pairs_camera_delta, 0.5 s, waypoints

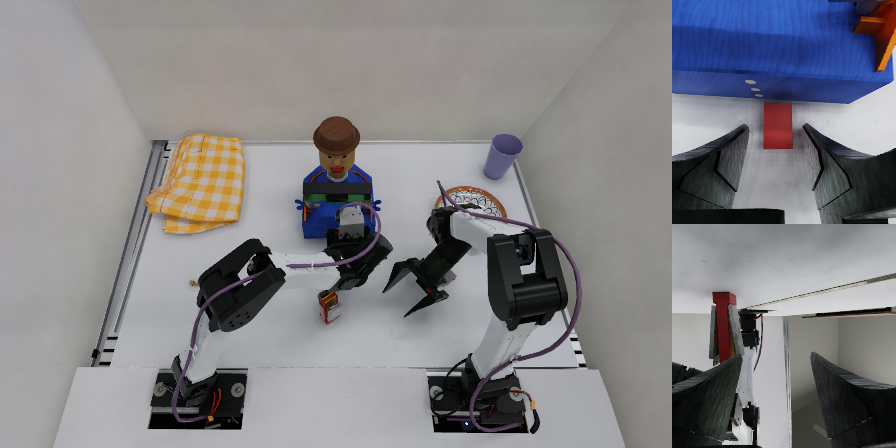R 144 174 888, -56 74 39, 59 68 -44, 69. L 28 56 1035, -8 -47 88, 100 -9 5, 55. Camera 935, -2 -53 -85

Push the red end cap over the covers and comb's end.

R: position x=+0 y=+0 z=+0 grip=+1 | L: position x=+1 y=-2 z=+4 rotation rx=+0.4 ry=+0.4 rz=-0.8 grip=-1
